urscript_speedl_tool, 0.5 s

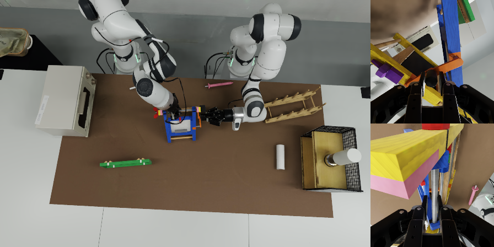R -34 1173 393, 34 94 2, -7 0 100, 19. L 96 1325 409, -100 0 -7, 6 -50 -87, 26. Camera 1449, 0 96 27, 100 0 0

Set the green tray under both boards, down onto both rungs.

speedl(in_tool([0.001, 0.000, 0.001, 0.01, 0.00, -0.01]), a=5) # right
rq_move(180) # right
speedl(in_tool([-0.001, -0.001, 0.002, 0.01, -0.01, 0.00]), a=5) # left
rq_move(153) # left
